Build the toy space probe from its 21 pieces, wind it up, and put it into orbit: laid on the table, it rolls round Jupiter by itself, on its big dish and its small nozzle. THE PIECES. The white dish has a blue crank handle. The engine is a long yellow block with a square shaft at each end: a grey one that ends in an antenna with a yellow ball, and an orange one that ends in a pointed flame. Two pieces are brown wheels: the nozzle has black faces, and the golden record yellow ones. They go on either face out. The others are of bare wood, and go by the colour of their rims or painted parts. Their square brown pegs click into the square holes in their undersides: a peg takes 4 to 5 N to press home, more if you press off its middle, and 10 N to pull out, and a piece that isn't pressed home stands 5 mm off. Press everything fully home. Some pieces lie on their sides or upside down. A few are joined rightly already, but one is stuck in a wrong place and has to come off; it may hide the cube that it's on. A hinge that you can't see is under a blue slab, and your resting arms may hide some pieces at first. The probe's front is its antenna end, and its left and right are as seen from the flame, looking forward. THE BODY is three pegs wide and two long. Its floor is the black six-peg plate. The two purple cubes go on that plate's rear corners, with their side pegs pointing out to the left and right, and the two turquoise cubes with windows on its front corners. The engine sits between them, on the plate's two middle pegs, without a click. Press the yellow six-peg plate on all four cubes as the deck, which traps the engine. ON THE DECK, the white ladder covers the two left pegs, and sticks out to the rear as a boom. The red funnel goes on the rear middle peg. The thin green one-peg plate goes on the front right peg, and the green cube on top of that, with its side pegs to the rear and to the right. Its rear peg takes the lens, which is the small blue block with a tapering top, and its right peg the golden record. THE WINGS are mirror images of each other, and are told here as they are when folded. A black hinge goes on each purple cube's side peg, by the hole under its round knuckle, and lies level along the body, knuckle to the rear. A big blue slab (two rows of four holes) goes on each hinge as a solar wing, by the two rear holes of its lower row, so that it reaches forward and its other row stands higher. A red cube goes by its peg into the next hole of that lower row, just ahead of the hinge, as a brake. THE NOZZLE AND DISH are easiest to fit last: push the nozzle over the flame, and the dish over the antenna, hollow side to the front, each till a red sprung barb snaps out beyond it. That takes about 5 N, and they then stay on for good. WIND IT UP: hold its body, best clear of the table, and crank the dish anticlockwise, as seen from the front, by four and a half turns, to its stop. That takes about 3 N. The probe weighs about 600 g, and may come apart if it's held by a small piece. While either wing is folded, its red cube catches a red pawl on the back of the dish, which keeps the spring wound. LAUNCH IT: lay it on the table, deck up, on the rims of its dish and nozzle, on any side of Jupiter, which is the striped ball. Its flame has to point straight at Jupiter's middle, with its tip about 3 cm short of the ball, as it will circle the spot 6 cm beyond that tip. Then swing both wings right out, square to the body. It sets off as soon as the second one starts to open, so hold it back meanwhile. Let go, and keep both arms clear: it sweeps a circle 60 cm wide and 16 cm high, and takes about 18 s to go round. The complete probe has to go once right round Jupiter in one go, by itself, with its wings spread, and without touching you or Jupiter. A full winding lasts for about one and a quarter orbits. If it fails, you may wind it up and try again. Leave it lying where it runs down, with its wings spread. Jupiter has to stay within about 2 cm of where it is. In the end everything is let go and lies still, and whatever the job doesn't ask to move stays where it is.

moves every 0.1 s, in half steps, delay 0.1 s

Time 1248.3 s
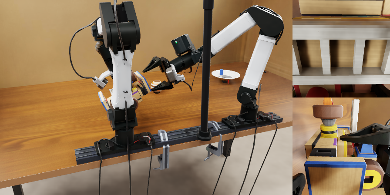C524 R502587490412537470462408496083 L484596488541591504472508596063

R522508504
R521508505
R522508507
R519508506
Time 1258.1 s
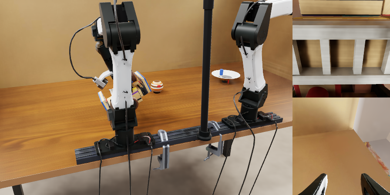C524 R644496554501471596505405471038 L484596488541591504472508596063

R562542516495520503500
R556546518495518503500
R554552519494518502500
R561568526491518504500
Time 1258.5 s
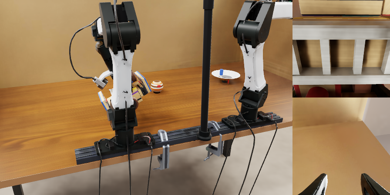C524 R651505557507476597505403476038 L484596488541591504472508596063

R552552520492516503500
R543552521491514501500
R537558523491514501500
R540576531487514502500
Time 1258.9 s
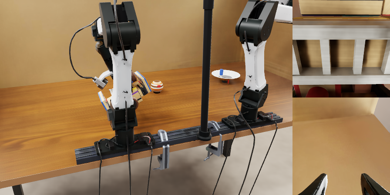C524 R656514560511482598506402481038 L484596488541591504472508596063

R535562527489512502500
R525560526491510501500
R514566531488506501500
R511580538485504503500
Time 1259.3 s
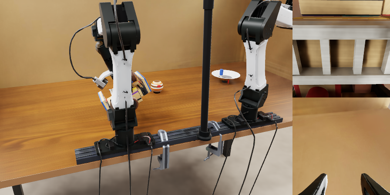C524 R660526563514489598507401488038 L484596488541591504472508596063

R512562533488504501500
R506562530488504501500
R500570532487502499500
R496584537483502500500
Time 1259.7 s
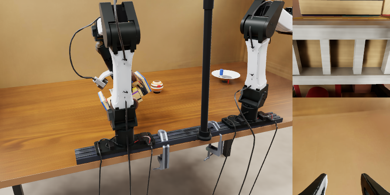C524 R660536567513497599508400495038 L484596488541591504472508596063

R501566530487502499500
R496562529486502497500
R489570530484500498500
R482586534483498500500
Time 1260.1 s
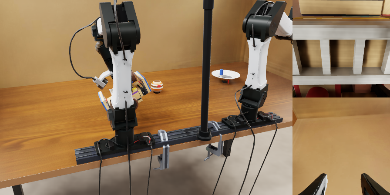C524 R659547570511504599507400503038 L484596488541591504472508596063

R489570527486500500500
R485570525484500498500
R479568526485498496500
R471586529482494498500
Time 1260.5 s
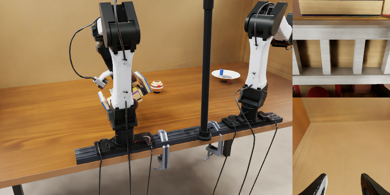C524 R656556573508510599507401510038 L484596488541591504472508596063

R480570523484498498500
R477566520483496497500
R470568520485496496500
R461586521481492496500
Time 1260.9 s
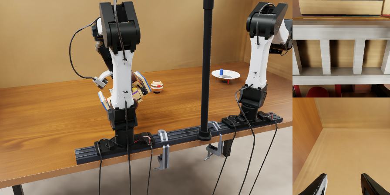C524 R650568576503519598506402519038 L484596488541591504472508596063

R472570516483496497500
R471562515485494496500
R465568512484494494500
R453586513481490496500
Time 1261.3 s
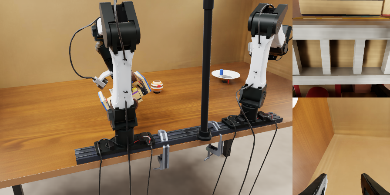C524 R645578577498526596504404526038 L484596488541591505472508596063

R465568509483494497500
R466564506485492496500
R460566505484490494500
R449582503481488494500
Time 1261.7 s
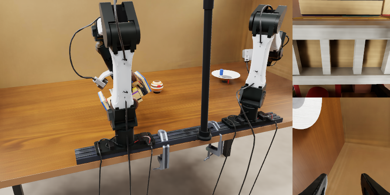C524 R638588577493534594501406534038 L484596488541591505472508596063

R462564504484492494500
R461562500484492494500
R460560498486490493500
R455568494483488492500
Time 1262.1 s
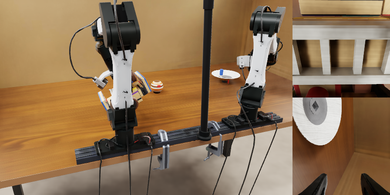C524 R631597577487541590497409541038 L484596488541591505472508596063

R463558496486492493500
R471546496488494493500
R473542496489494495500
R477538499489494495500
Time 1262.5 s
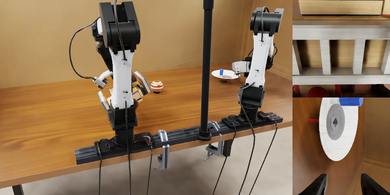C524 R626604575483546587493411545038 L484596488541591505472508596063

R480534499489496495500
R483530500492496496500
R483530497491496497500
R483530497491496497500
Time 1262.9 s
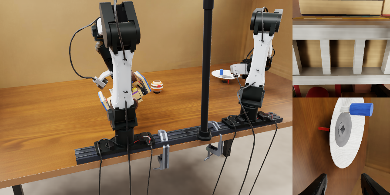C524 R623607574480549585490413548038 L484596488541591505472508596063

R482528498492496496500
R483528500492498496500
R487526499493500497500
R492518503
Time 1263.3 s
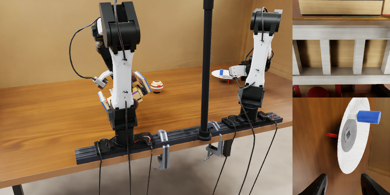C524 R621609573479551584489414549038 L484596488541591505472508596063

R495514503
R496512505
R496512505
R496512505
R496512505
R496512505
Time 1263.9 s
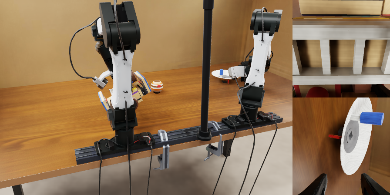C524 R621610573479551583489414550038 L484596488541591505472508596063

R498508504
R499504503
hold
hold
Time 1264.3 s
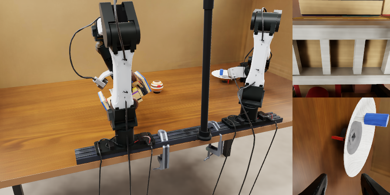C524 R620611573480553583488415551038 L484596488541591505472508596063

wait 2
R498502504
R496502505
R495504511
R493506514498498501500
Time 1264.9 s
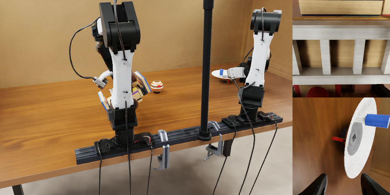C524 R620612574480553582487415551038 L484596488541591505472508596063

R491510523
R494506533
R496502544
R497500546
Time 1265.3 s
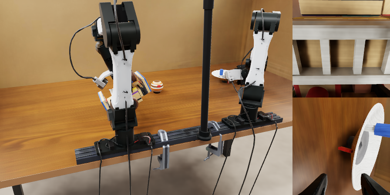C524 R617616576478555581486416553038 L484596488541591505472508596063

R500496536
R503496532
R505492533
R505494533
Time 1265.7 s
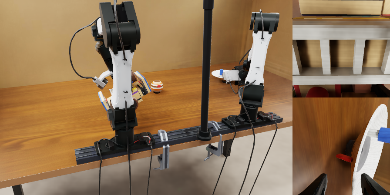C524 R616618580478555581486416553038 L484596488541591505472508596063

R505492528
R505492528
R503492529
R504492527
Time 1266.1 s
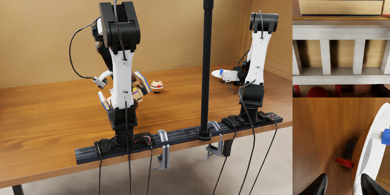C524 R616620582478555581486416553038 L484596488541591505472508596063

R504490524
R505488521
R506484520
R505484518
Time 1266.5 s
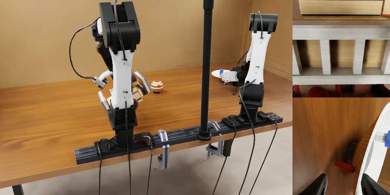C524 R615621583478555581486417553038 L484596488541591505472508596063

R507484517
R506486515
R506484515
R506486515
R506484515
R506484515
R506484515
R506484515
R506484515
R503488512
R503494508
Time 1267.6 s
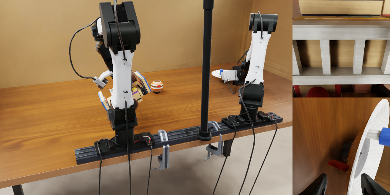C524 R616620585479554582487416552038 L484596488541591505472508596063

R501498504
hold
hold
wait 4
R502500499500500500462
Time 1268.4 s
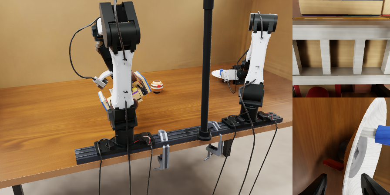C524 R616619586479553582487415552038 L484596488541591505472508596063

R500500500500500500462 L502500499502504499490
R500500500500500500487 L502500499504512502490
R499504496 L503502498507520503490
R499504496 L503504498509532503490
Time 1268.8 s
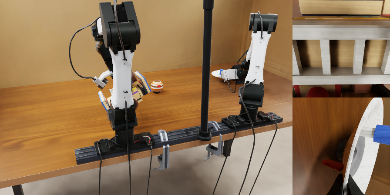C524 R616618586479553582487415551004 L484596488541591505474507596063

R499504496 L502506496512542507490
R499504496 L504506495514550507490
R499506496 L504506495514554507490
R499500496 L504506495514556507490
